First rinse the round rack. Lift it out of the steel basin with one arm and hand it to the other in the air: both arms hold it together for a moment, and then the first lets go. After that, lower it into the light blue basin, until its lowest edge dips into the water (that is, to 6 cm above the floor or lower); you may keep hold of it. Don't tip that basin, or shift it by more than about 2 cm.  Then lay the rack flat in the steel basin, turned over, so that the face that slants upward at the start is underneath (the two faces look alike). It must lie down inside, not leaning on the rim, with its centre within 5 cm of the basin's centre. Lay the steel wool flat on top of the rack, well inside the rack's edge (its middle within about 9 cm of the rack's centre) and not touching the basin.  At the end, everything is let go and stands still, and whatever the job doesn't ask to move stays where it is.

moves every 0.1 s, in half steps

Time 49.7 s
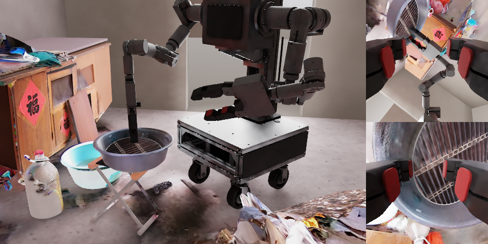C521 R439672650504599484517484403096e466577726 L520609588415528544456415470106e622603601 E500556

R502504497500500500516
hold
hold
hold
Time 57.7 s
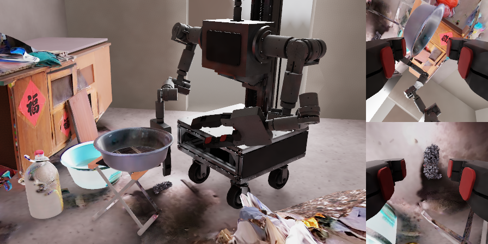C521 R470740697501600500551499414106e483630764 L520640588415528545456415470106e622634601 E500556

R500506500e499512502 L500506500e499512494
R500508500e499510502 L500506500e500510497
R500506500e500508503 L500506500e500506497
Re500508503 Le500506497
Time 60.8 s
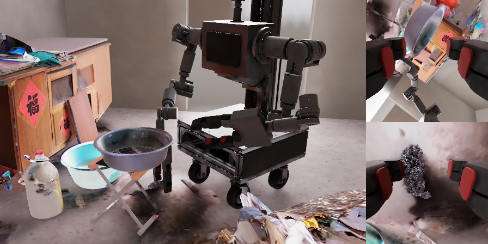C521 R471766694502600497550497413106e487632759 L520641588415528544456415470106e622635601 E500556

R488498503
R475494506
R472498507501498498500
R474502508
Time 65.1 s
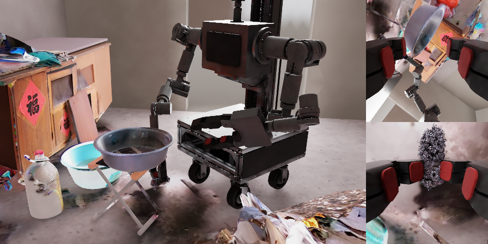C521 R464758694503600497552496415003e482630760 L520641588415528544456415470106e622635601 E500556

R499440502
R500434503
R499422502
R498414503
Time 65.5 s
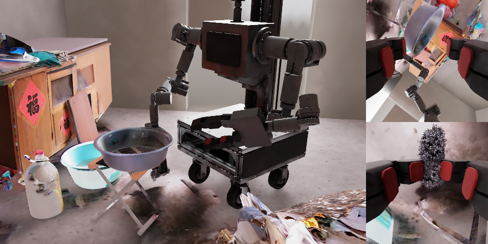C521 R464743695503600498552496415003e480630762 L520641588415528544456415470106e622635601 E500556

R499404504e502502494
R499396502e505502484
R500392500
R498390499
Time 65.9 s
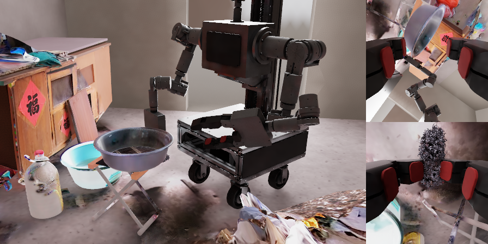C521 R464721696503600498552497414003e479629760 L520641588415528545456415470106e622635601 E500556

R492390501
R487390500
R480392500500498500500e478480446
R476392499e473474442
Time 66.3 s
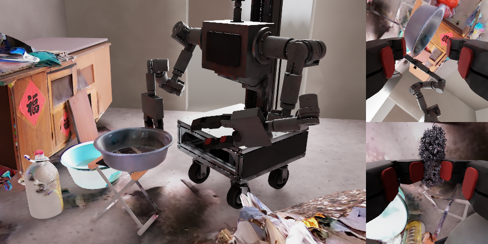C521 R460698695503600498552497415003e473625751 L520641588415528545456415470106e622635601 E500556

R473392500500496500500
R472392501
R471392498
R473392500
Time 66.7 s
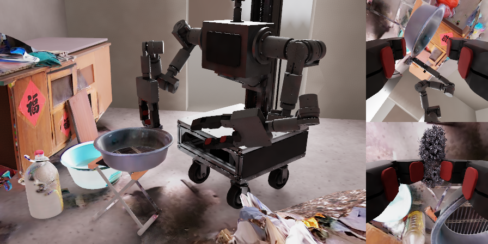C521 R455675695503600498554496416003e464615740 L520641588415528545456415470106e622635601 E500556

R471392498500496500500e404414491
R470392500
R475404474495496496500
R480414447491496496500e452416481
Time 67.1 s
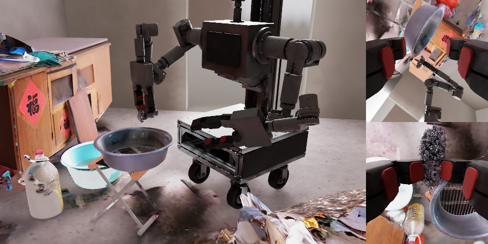C521 R449654691505600496555494417003e449598736 L520641588415528545456415470106e622635601 E500556

R494448415488496493500e468434483
R504480395487498490500
R506496389486498489500
R509498389484496491500
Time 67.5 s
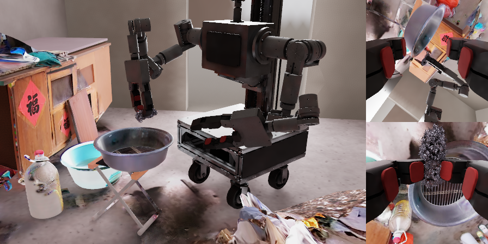C521 R450649670512598486556481419003e446589731 L520641588415528545456415470106e622635601 E500556

R509500389484496491500
R510500387486496489500
R509512389487498490500
R509524392488498493500
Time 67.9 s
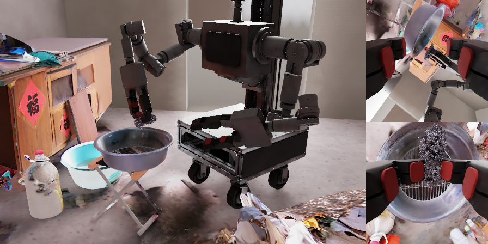C521 R451651647519595476556470423003e450586723 L520641588415528545456415470106e622635601 E500556

R508548413492498494500
R506568432
R505560454
R504546468
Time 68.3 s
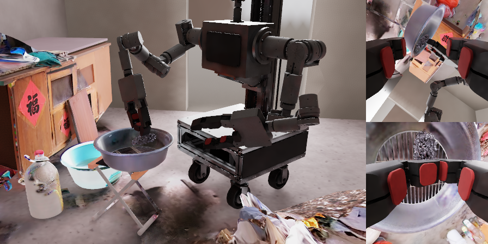C521 R452662634522594474555466424001e456587718 L520641588415528545456415470106e622635601 E500556

R502524484
R499508494
hold
hold
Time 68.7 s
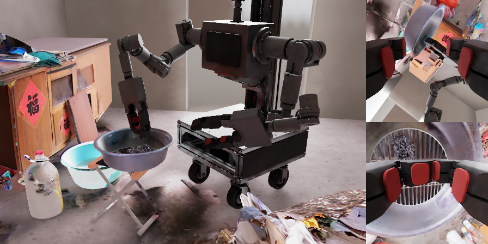C521 R453664633522594474556466424002e456587717 L520641588415528544456415470106e622635601 E500556

hold
hold
hold
hold
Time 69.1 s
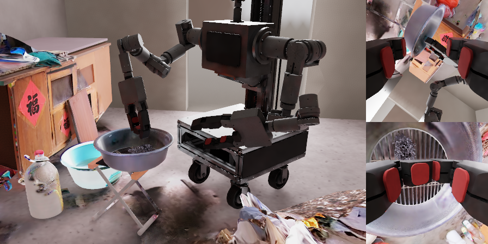C521 R453664633522594474556466424002e457587717 L520641588415528544456415470106e622635601 E500556

hold
R498502506501500506540
R497502510504502511540
R498504513506502512540
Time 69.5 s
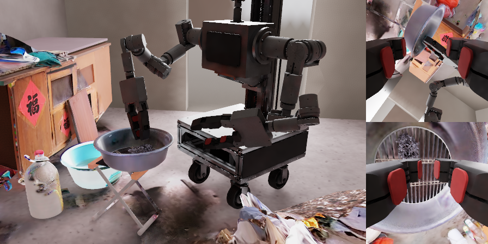C521 R452664634516596476557471423052e457588717 L520641588415528544456415470106e622635601 E500556

R498504513508500513540
R498506516506502515540
R498504513506502515527e503506502
R498506516508500513511e500500500
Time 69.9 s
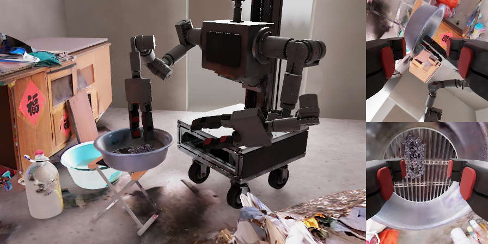C521 R452665637507598481559481422105e460589716 L520641588415528545456415470106e622635601 E500556

R498504516508500513500
R496504512505502514500
R498504513505502514500
R498504516506502515500
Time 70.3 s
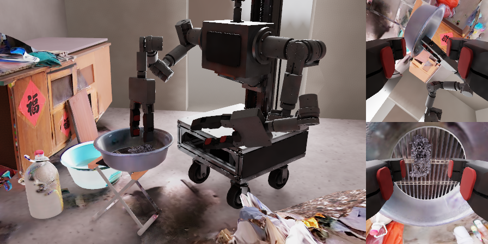C521 R450666640496599485559490420106e461590715 L520641588415528545456415470106e622635601 E500556

R496504515506502515500
R496504512506500512500e505496494
R496504512506500512500e504494495
R500502507504500508500
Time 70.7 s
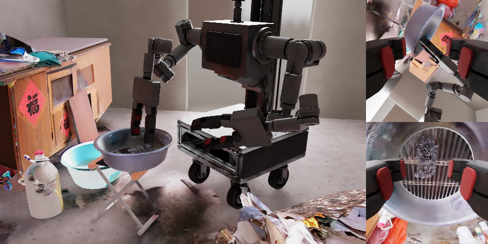C521 R450667643488599489560499420106e463590714 L520641588415528545456415470106e622635601 E500556

hold
hold
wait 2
R498518499
R498534496501502498500
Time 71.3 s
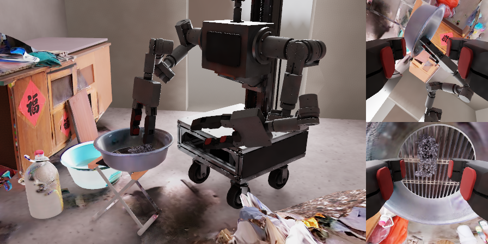C521 R449668642486598489559499420106e464591714 L520641588415528545456415470106e622635601 E500556

R499548494
R499556494
R500546497
R498534499
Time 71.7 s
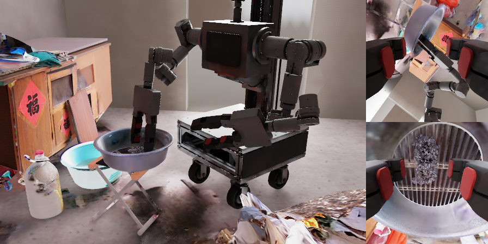C521 R450678641487599490559499419106e465594715 L520641588415528545456415470106e622635601 E500556

R498522499
R500516500
R503514500e490500507
R501514498e490498507
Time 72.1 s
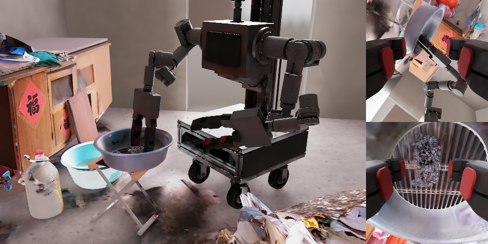C521 R450682642487599490559500419106e465595716 L520641588415528545456415470106e622635601 E500556

R500510500
hold
hold
hold
R500500500498500499495
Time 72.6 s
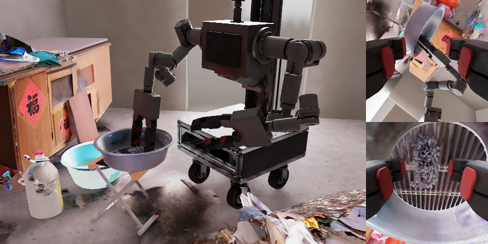C521 R450682642487599490559499419100e464595716 L520641588415528545456415470106e622635601 E500556

R500500500498500499495
R499502502500500500495
R500502500500500500495
R500500500500500500495
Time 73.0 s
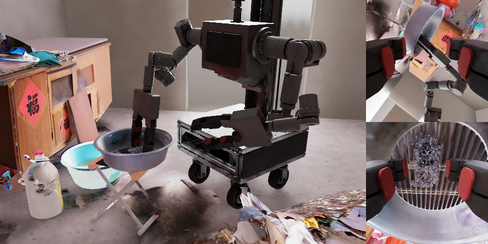C521 R449682642487599490559499419084e464595717 L520641588415528545456415470106e622635601 E500556

R500500500500500500495
R500500500500500500495
R500500500500500500495
R500502500500500500495
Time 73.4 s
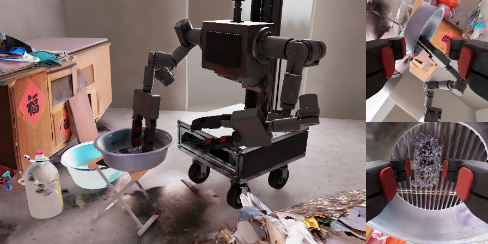C521 R449682642487599490559499419064e464595717 L520641588415528545456415470106e622635601 E500556

R500502500500500500495
R500500500500500500495
R500500500500500500495
R500502500500500500495
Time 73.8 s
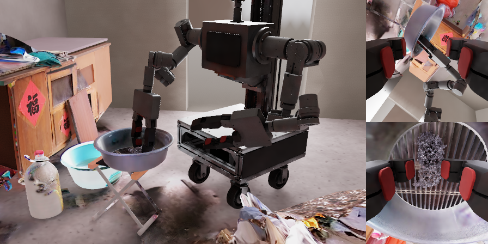C521 R449682641487599490559499419042e464595717 L520641588415528545456415470106e622635601 E500556

R500502500500500500495
R500500500500500500495
R500500500500500500495
R500500500500500500495
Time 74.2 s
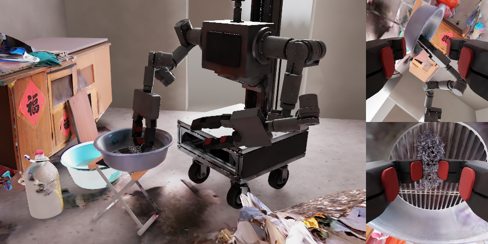C521 R450682641487599490559499420018e464595717 L520641588415528545456415470106e622635601 E500556

R500502500500500500495
R500502500500500500495
R500500500500500500495
hold
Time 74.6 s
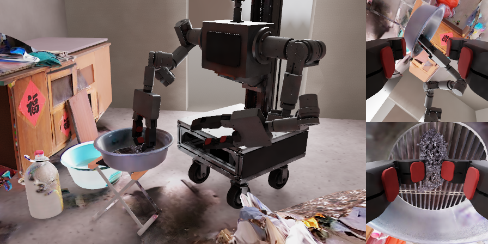C521 R450682641487599490559499420003e464595717 L520641588415528545456415470106e622635601 E500556

hold
hold
R500502500500500500508
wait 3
R500484497497500498500
R498468493495500496500
R492472487491502496500
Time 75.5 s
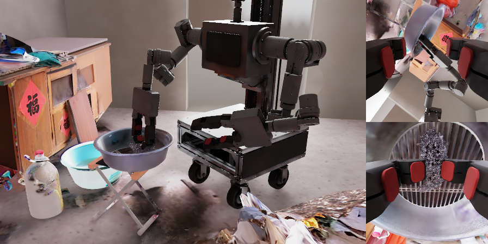C521 R449679641489599487559496419003e462595718 L520641588415528545456415470106e622635601 E500556

R490480477488500493500
R486492475486500492500
R488498473484500491500
R488506476486500492500
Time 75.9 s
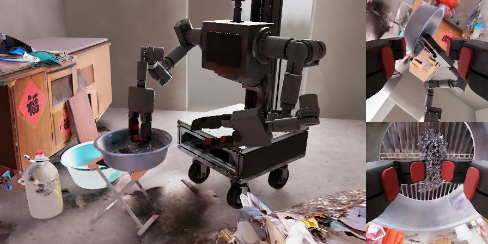C521 R446676635494597477558485420003e459596722 L520641588415528544456415470106e622635601 E500556

R490512480489500494500
R494518485492500497500
R494524488494500498500
R498516493
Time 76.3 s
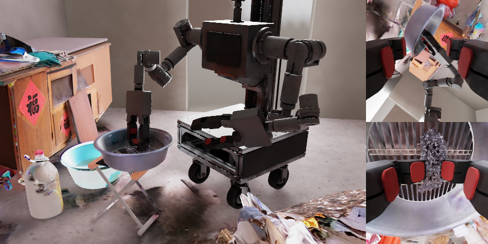C521 R445680632497596472558479421003e458599725 L520641588415528544456415470106e622635601 E500556

R498506499
hold
hold
R500500500500500500540
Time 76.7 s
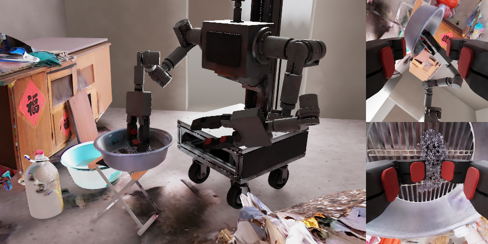C521 R445680632497596472558478421018e458600726 L520641588415528544456415470106e622635601 E500556

R501498498500500500540
R500500500500500500540
R500500500500500500540
R500498500500500500540
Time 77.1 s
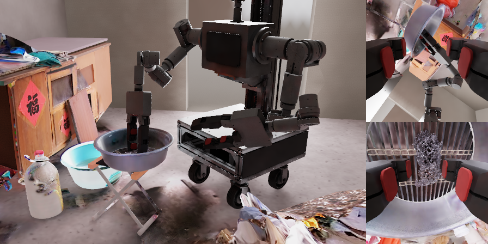C521 R445680632497596472558478421092e458599725 L520641588415528544456415470106e622635601 E500556

R500496500500500500522
R500478500500500500507
R500460500
R500432500497500500500
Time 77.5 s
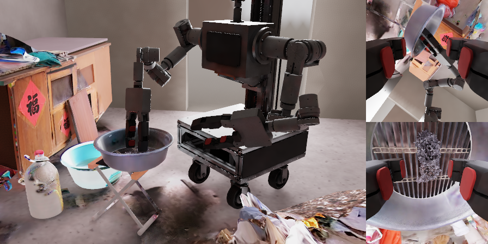C521 R445674633497596472558479421106e457597725 L520641588415528544456415470106e622635601 E500556

R502412501494500501500
R504400511492500501500
R509396522492500501500
R517408538492502501500e494498501
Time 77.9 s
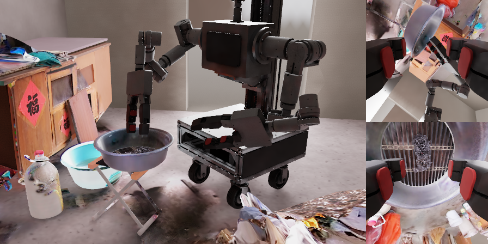C521 R447653635496594466558474423106e453593725 L520641588415528544456415470106e622635601 E500556

R521420548492500501500e500508503
R519446544
R515464534496500499500
R508482519
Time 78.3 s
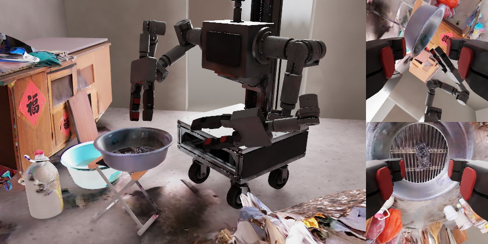C521 R450642642496592462558471424106e453593725 L520641588415528545456415470106e622635601 E500556

R502496507
hold
hold
hold
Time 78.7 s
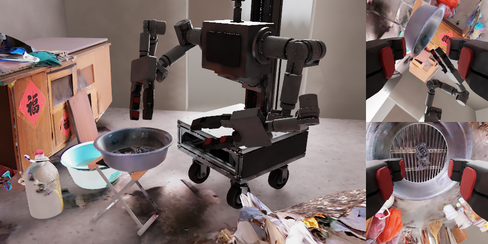C521 R450641643496592461558471424106e453594726 L520641588415528545456415470106e622635601 E500556

hold
hold
hold
hold
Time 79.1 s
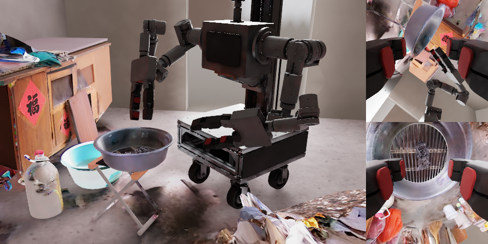C521 R450641643496592461558471424106e453594726 L520641588415528545456415470106e622635601 E500556

hold
hold
hold
hold
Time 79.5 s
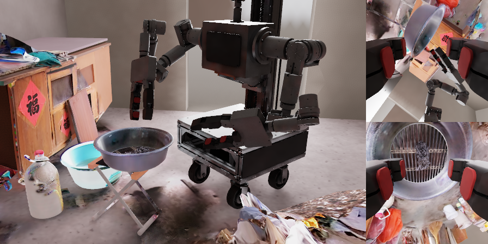C521 R450641643496592461558471424106e453594726 L520641588415528545456415470106e622635601 E500556

hold
hold
hold
hold
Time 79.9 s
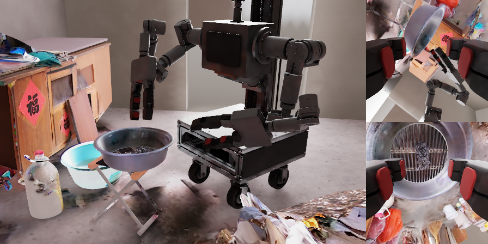C521 R450641643496592461558471424106e453594726 L520641588415528545456415470106e622635601 E500556

done
